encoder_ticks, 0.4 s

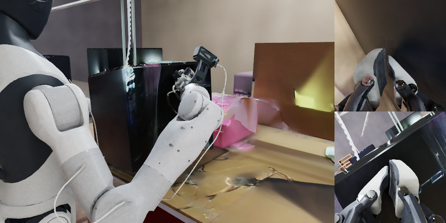R joints -87 -44 117 -114 30 -16 52, 411 -273 365, 54 77 34, 79 -33 -52, 0. L joints 76 -52 -62 -107 8 -2 -42, 449 68 69, 45 -80 -39, -51 -59 62, 0. Camera -253 -881 451, 68 69 -24, 71 -70 -1
1058,1543,3380,749,2385,1861,2640,0,2916,1453,1339,825,2143,2022,1567,0

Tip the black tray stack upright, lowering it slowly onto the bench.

1021,1505,3399,773,2411,1808,2678,0,2896,1449,1358,797,2169,2056,1550,0
